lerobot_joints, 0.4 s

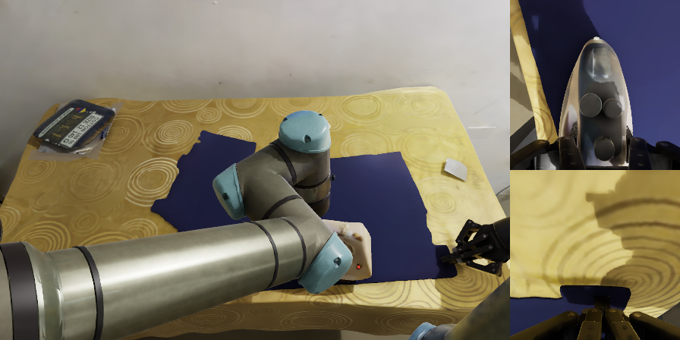R joints 41 -75 126 -102 -65 -152, 370 -355 18, -6 71 -71, -100 -8 1, 2. L joints 35 -79 115 -130 -94 45, 392 -50 96, -1 -9 -100, 99 -15 1, 44. Camera 15 10 775, 63 8 -77, 4 -100 -7
{"right_j1.pos": 41.1, "right_j2.pos": -74.9, "right_j3.pos": 125.9, "right_j4.pos": -102.3, "right_j5.pos": -65.0, "right_j6.pos": -151.5, "right_grip.pos": 2, "left_j1.pos": 35.1, "left_j2.pos": -79.3, "left_j3.pos": 114.6, "left_j4.pos": -129.5, "left_j5.pos": -93.9, "left_j6.pos": 44.7, "left_grip.pos": 51}

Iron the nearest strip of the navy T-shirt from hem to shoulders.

{"right_j1.pos": 41.1, "right_j2.pos": -74.9, "right_j3.pos": 125.9, "right_j4.pos": -102.3, "right_j5.pos": -65.0, "right_j6.pos": -151.5, "right_grip.pos": 2, "left_j1.pos": 36.7, "left_j2.pos": -81.5, "left_j3.pos": 117.6, "left_j4.pos": -129.6, "left_j5.pos": -93.9, "left_j6.pos": 46.3, "left_grip.pos": 5}
